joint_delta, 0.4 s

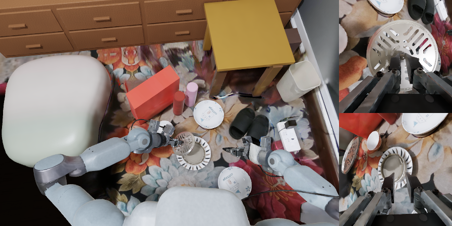R joints -35 21 -41 93 90 -22 -16, 388 -212 188, 29 63 -72, 29 -78 -56, 20. L joints 23 -42 49 -97 -98 28 -9, 403 14 196, 20 -64 -74, -36 -75 55, 10. Camera 70 58 1453, 36 2 -93, 8 -100 1

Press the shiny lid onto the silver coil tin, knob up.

R514467493569431481634501 L434435571483510536329490
